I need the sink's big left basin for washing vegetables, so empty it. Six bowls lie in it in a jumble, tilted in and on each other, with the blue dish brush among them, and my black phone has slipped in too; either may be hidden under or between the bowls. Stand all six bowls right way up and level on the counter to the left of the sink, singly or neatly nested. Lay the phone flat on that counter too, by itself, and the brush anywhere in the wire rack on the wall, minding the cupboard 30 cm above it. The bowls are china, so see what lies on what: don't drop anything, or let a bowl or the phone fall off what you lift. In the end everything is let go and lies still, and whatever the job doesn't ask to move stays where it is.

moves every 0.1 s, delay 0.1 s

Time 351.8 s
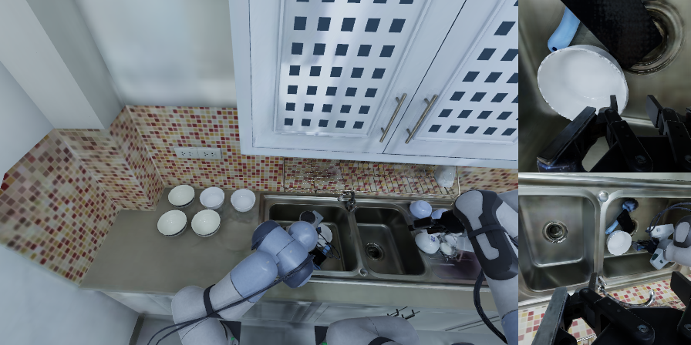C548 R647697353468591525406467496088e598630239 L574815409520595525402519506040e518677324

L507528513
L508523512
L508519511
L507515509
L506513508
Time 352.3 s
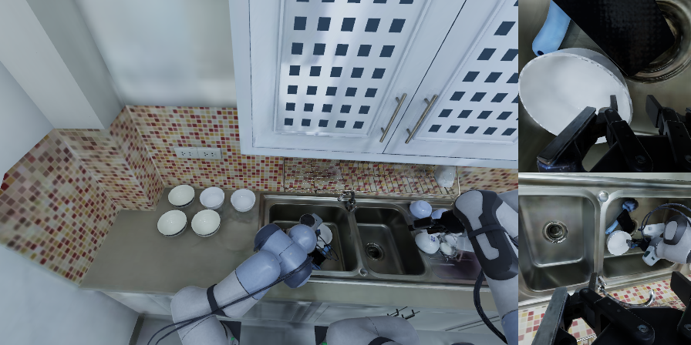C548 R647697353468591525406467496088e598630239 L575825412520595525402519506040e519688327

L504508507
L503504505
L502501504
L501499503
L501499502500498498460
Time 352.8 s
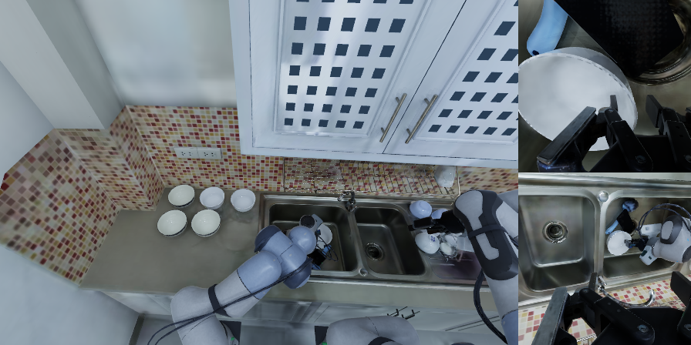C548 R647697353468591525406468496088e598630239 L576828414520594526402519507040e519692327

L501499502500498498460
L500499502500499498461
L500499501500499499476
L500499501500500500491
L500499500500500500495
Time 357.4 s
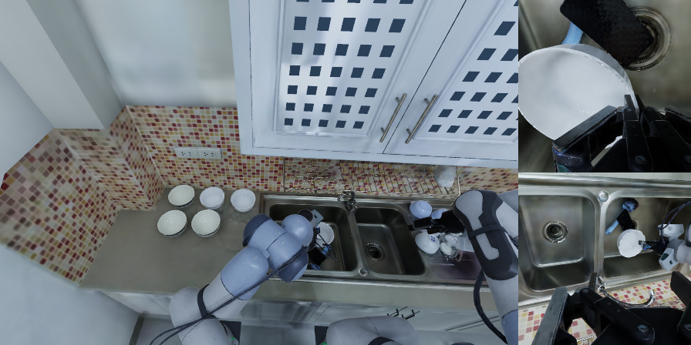C548 R647697353468591525405468496088e598630239 L572805405523594525403520515006e512666324

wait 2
L490487493499503500495
L480474487499507500495
L464456479499511500495
L452442474499514500495
L440435473500515501495
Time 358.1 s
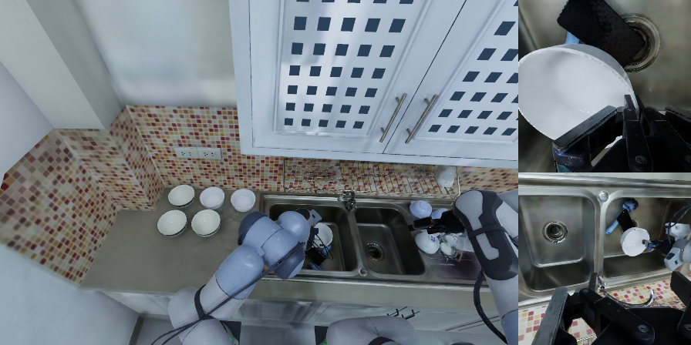C548 R647697353468591525405468496088e598630239 L567800403524594522404520522006e506660324

L434435472500516501495
L429440474500517501495
L426446476499517501495
L423453483499517501495
L422457489499516501495
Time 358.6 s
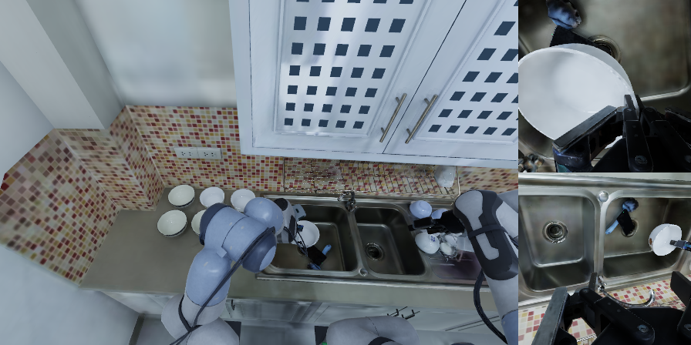C548 R647697353468591525405468496088e598630239 L543778397528595516411518543006e484639319

L422464496500515500495
L423468501500515500495
L425475507500515499495
L426479512500515499495
L427486519500514499495
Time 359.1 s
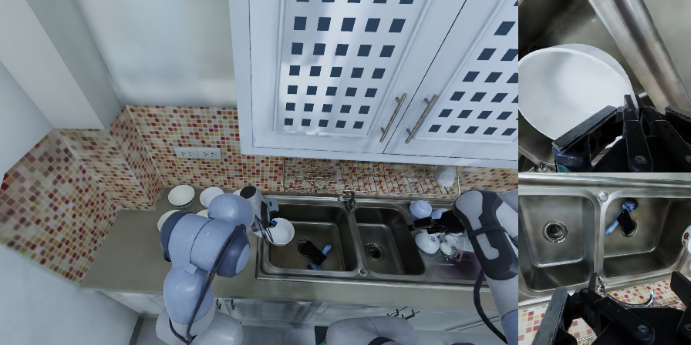C548 R647697353468591525405468496088e598630239 L511767398528596509423517562006e467629310

L427491524500514499495
L433496528500514499495
L438499533500513499495
L448504534500511499495
L455511536500510499495
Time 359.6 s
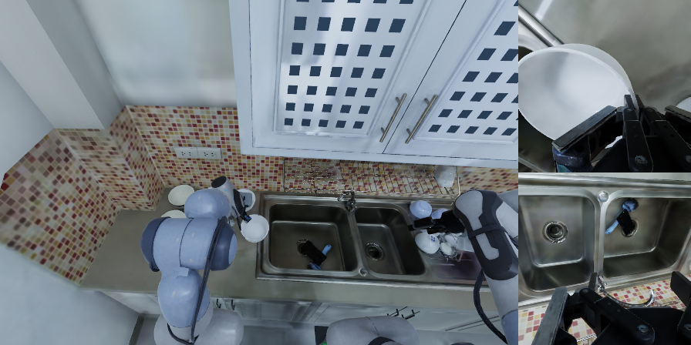C548 R647697353468591525405468496088e598630239 L483764403529596503436516575006e460628310

L464516535500509499495
L469519534500508499495
L474520531500507499495
L477520529499506499495
L484521525499504500495
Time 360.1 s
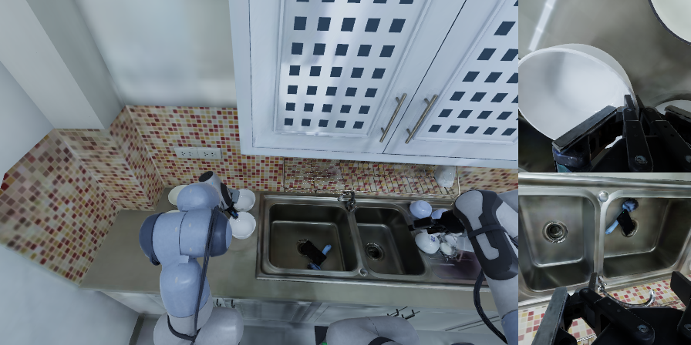C548 R647697353468591525405468496088e598630239 L469767410529596500446516582006e456632317

L489521522
L495521518
L497520516
L497519516
L497517517
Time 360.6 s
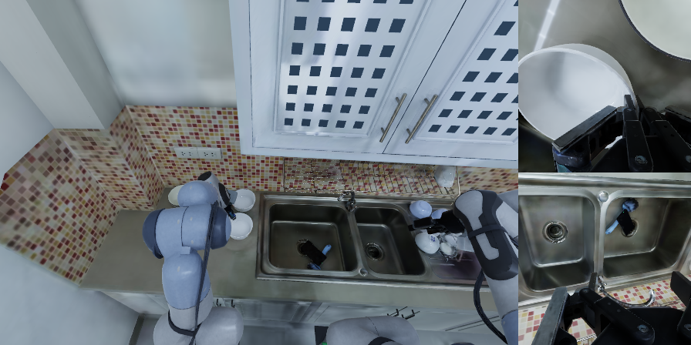C548 R647697353468591525405468496088e598630239 L467773412529596498448517584006e455635322

L497516518
L498515518
L498512518
L499510518
L499508518
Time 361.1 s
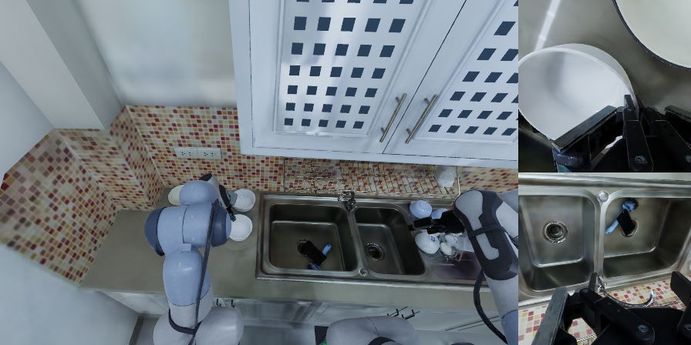C548 R647697353468591525405468496088e598630239 L466776412528596497449518584006e454636324

L499507517
L499506517502499499535
L499506517502499499535
L500506515502499499535
L500506511501499499522
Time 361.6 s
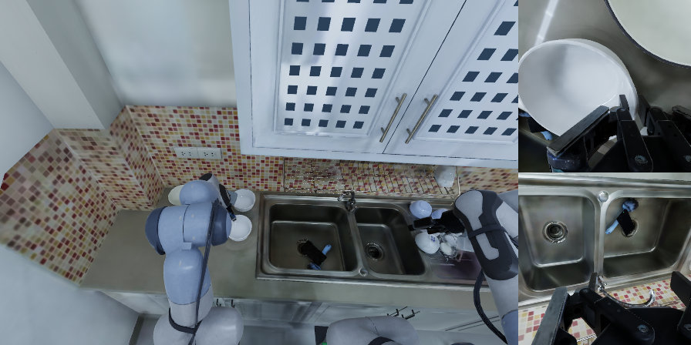C548 R647697353468591525405468496088e598630239 L466777414528596498449516584024e454637326

L500505506500499499511
L500502502
hold
L500498498
L500497497
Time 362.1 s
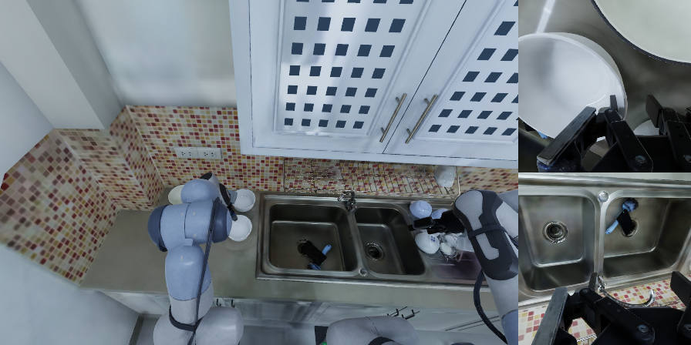C548 R647697353468591525405468496088e598630239 L466779417529596499448517584041e454639328

L500497497
L500497497
L500497497
L500497497
L500497497
L500497497
L500497497
L500498497
L500498497
L500499496
L500500496
L500500497
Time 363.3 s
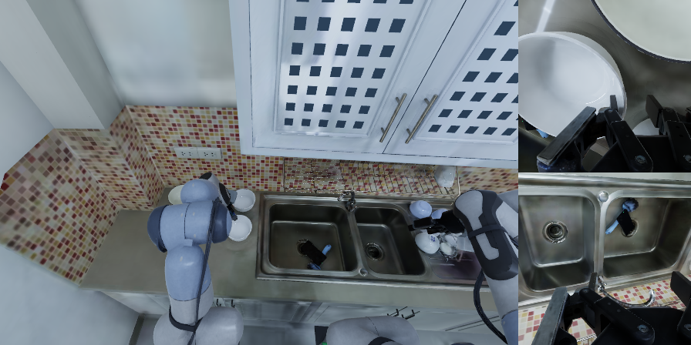C548 R647697353468591525405468496088e598630239 L466778417529596499448517584041e454639328

L501500498
hold
hold
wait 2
L496486500
L492471500
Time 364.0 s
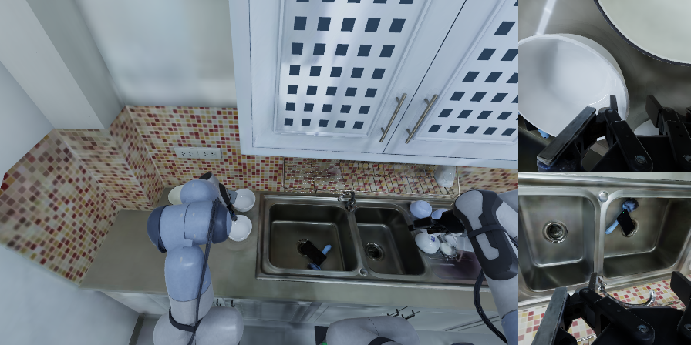C548 R647697353468591525405468496088e598630239 L466778416529596499448517584041e454638327

L494453490499494500540
L498440480497488500540
L518443466495481500540
L536451456493477501535
L556469454493475502522
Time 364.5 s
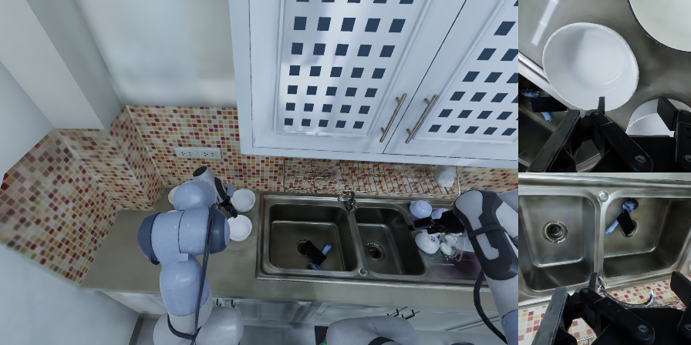C548 R647697353468591525405468496088e598630239 L467761412532595499439521577072e455631316

L568483455493475502511
L574498462493474501500
L575507468494473501500
L574515474494473501500
L574519479494473501500
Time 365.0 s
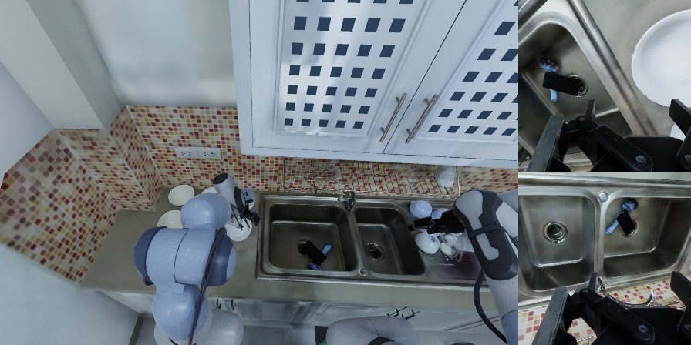C548 R647697353468591525405468496088e598630239 L493756394531595499419527551088e461625300

L574522483495473500500
L575526486495473500500
L575533490494473499500
L576539493493473499500
L575546497493473499500
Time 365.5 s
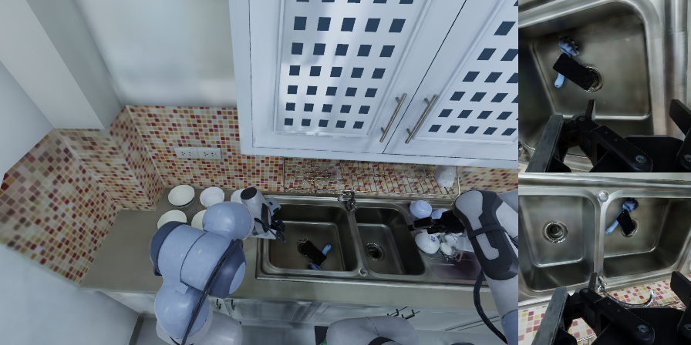C548 R647697353468591525405468496088e598630239 L520763383531595501407530520088e468626301

L577550501493473499500
L579553506493473498500
L580556509493472498500
L578562513493472498500
L575566516493472498500
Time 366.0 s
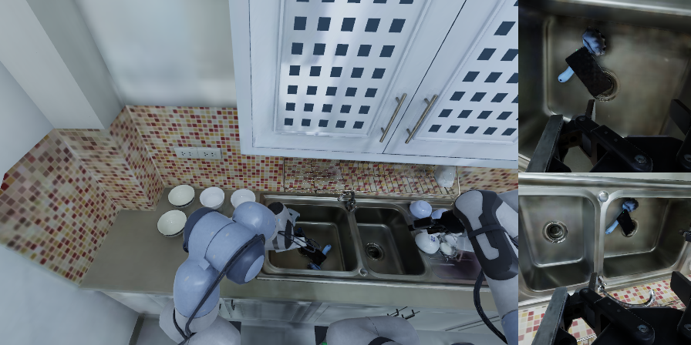C548 R647697353468591525405468496088e598630239 L545778377530595503406530486088e480634312

L569571520494473498500
L565574524494473498500
L556573526495475499500
L549571528495477499500
L540565529496479499500
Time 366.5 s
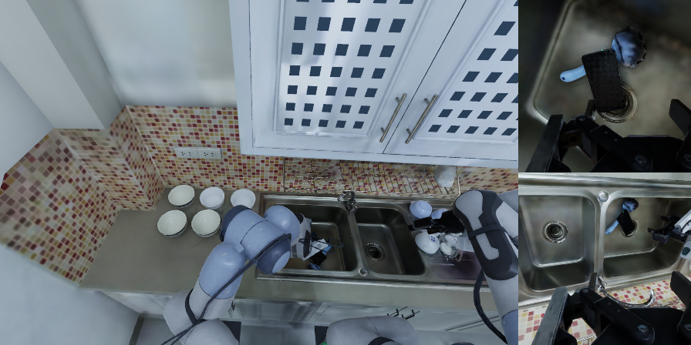C548 R647697353468591525405468496088e598630239 L566799378530595503415527454088e498651324

L534559529497481499500
L524543523499487499500
L517529517500492499500
L512518512501495499500
L510511509501496499500
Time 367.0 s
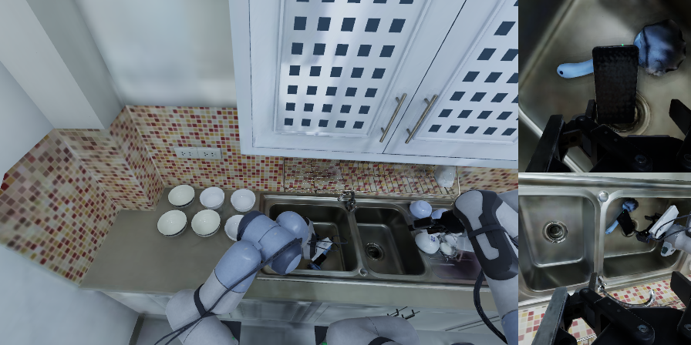C548 R647697353468591525405468496088e598630239 L574814383529596503424525441088e508666328

L508509508501496499500
L508509507501496500500
L506510506
L505510504
L503507502
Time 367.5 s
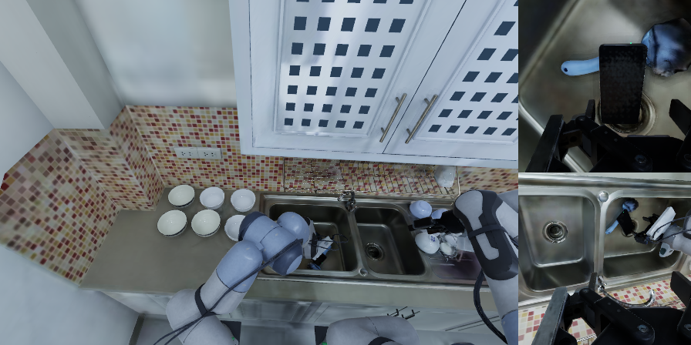C548 R647697353468591525405468496088e598630239 L576815385530595504426526438088e509668329

L501503501
hold
L499497501
L499497500
L499497498
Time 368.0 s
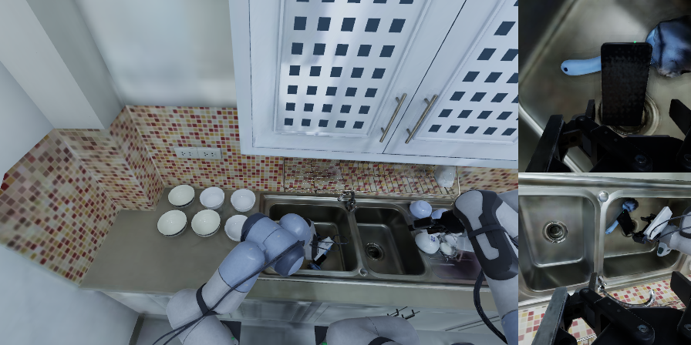C548 R647697353468591525405468496088e598630239 L577817386529595506426526438088e510670329

L499497498
L499497498
L499498498
L499498497
L499498498
L502509499497501496500
L505520501495502493500
L507529502493503490500
L509535506493503489500
L511536509495502491500
L515534509497501494500
